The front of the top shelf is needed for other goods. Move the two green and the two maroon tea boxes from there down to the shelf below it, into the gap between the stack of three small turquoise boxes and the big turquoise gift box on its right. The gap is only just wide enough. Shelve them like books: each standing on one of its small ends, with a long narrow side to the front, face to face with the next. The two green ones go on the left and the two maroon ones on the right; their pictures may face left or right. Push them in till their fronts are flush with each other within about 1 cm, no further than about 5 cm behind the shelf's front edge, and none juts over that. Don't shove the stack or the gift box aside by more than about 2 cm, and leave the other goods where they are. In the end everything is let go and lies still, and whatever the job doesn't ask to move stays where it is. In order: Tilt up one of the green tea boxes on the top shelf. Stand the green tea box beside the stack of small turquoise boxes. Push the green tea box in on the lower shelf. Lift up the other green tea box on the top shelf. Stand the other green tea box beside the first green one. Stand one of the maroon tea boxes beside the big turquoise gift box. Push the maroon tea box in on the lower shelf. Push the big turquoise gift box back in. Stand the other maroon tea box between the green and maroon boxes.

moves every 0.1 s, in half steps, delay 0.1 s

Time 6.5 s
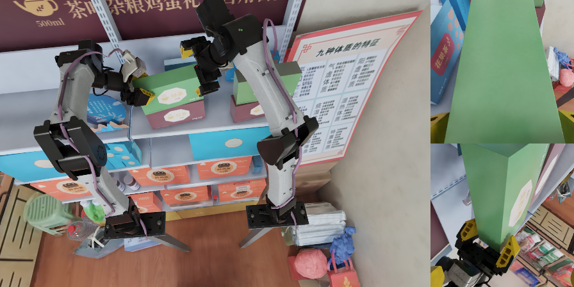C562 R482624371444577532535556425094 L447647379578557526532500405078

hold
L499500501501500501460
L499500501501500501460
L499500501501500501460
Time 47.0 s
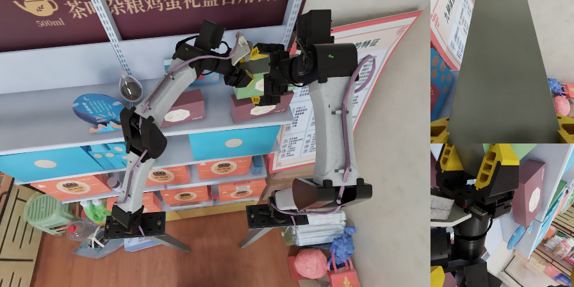C562 R525616359445567550505562422094 L531642388585550515517501402053

L500492494
L503486497
L503482500
L503482500504502496490
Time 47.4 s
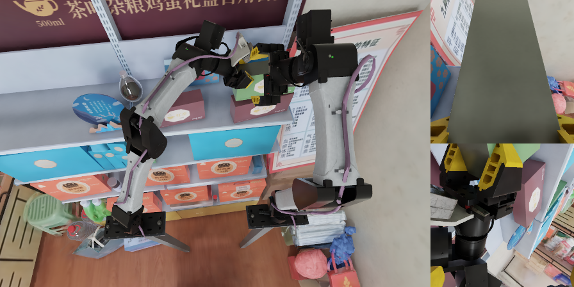C562 R525616359445567550505562422094 L531643387584552514517498402053

L503486500
L503492497
L503492497
L501492499
L501492499
L501492499
L501492499
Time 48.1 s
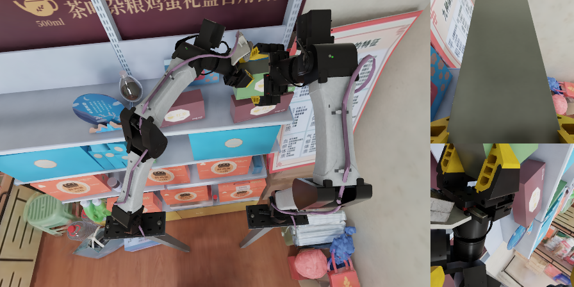C562 R525616359445567550505562422094 L531641387585551515517499402053

L501494499
L503494500
L500494500
L500496500
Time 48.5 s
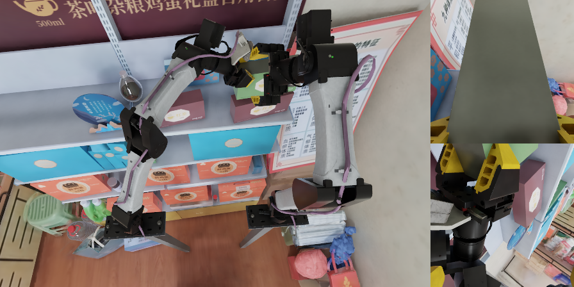C562 R525616359445567550505562422094 L531641387585550514517499401053

hold
L472488501508502500490
L442480500516504501490
L442480498514504502490
L423458491524502501490
